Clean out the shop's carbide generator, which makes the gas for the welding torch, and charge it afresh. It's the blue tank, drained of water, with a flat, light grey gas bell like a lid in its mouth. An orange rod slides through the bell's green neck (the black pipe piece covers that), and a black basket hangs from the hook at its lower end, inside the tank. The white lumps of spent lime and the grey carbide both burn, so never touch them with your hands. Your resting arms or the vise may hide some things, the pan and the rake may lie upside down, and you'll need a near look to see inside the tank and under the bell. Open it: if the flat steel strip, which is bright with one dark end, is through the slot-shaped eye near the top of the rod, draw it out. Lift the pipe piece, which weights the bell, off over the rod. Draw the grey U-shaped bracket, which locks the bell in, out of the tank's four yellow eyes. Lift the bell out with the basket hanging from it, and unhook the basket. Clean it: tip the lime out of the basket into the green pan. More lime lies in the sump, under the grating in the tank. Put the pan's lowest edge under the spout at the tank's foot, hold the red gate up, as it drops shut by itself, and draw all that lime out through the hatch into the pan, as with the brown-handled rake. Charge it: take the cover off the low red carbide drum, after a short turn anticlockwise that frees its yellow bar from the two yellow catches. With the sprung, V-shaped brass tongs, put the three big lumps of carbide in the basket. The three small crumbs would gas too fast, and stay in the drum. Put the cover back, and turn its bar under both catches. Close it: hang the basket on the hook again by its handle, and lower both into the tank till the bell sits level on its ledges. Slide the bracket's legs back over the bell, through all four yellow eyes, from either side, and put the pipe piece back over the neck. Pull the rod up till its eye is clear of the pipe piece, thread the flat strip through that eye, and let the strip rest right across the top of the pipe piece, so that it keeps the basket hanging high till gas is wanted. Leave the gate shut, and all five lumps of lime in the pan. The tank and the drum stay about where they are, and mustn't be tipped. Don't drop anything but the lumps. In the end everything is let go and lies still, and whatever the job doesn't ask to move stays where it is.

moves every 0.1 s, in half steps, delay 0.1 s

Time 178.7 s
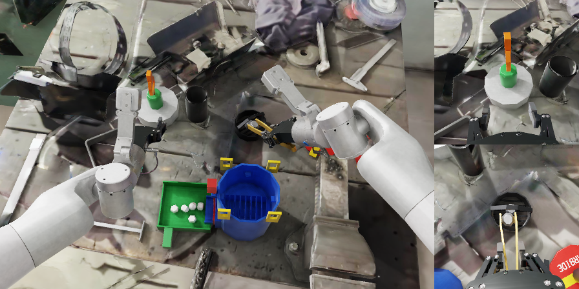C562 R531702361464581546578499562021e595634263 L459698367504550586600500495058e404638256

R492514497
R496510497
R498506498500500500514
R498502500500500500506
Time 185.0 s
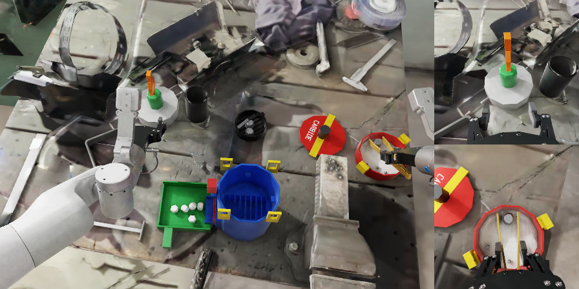C562 R602708351491584553598499517027e627635240 L459698367504550586600500495058e404638256

R500504500
hold
R500500502500498500490
hold
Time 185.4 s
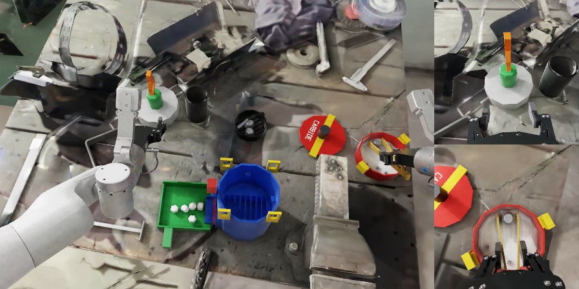C562 R602709351491584553598499518027e627635240 L459698367504550586600500495058e404638256

R500500502500500500483
R498498500500500500486
R498498500500500500488
R498498500500500500488
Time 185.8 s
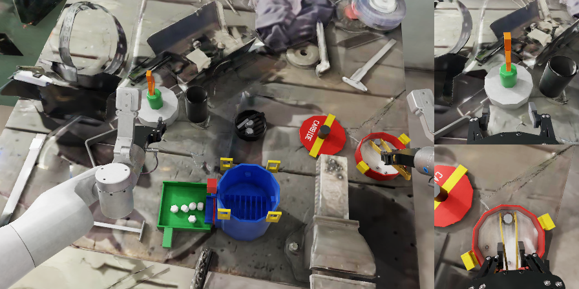C562 R602709351491584553598499518021e627635240 L459698367504550586600500495058e404638256

R500498500500500500488
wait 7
R500464500
R500426500
R480408515502496500490
R461418521502492500490
R437450527502488500490
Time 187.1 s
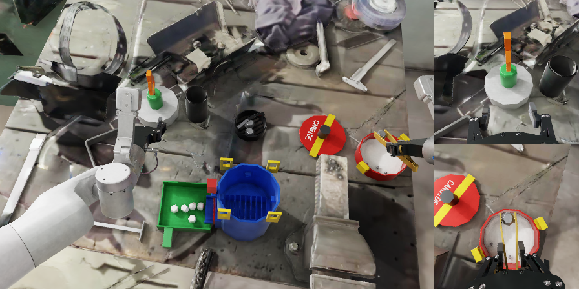C562 R600697352490585552598499520021e626631241 L459698367504550586600500495058e404638256

R431478529502488500490
R429494528500486500490
R429496528500486500490
R429498526500486500490
